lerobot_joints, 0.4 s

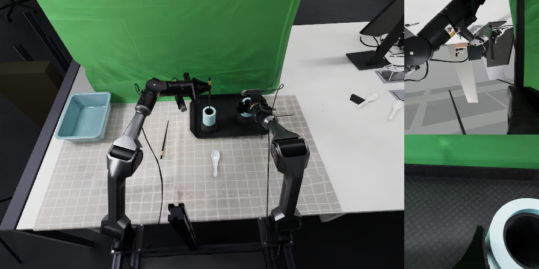R joints 3 115 -81 3 9 -2, 556 -260 125, 77 5 -64, 6 -100 0, 67. L joints -21 126 -133 -63 59 -107, 485 -51 327, 29 -91 -30, 96 27 10, 6. Camera -146 -21 950, 55 0 -84, -4 -100 -2
{"right_j1.pos": 3.0, "right_j2.pos": 115.4, "right_j3.pos": -81.1, "right_j4.pos": 3.4, "right_j5.pos": 9.0, "right_j6.pos": -2.5, "right_grip.pos": 67, "left_j1.pos": -21.1, "left_j2.pos": 126.4, "left_j3.pos": -132.7, "left_j4.pos": -63.1, "left_j5.pos": 58.6, "left_j6.pos": -107.1, "left_grip.pos": 6}

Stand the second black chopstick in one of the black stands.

{"right_j1.pos": 3.2, "right_j2.pos": 116.2, "right_j3.pos": -80.7, "right_j4.pos": 2.0, "right_j5.pos": 8.3, "right_j6.pos": -1.0, "right_grip.pos": 92, "left_j1.pos": -21.7, "left_j2.pos": 131.3, "left_j3.pos": -129.7, "left_j4.pos": -62.9, "left_j5.pos": 56.6, "left_j6.pos": -104.1, "left_grip.pos": 0}
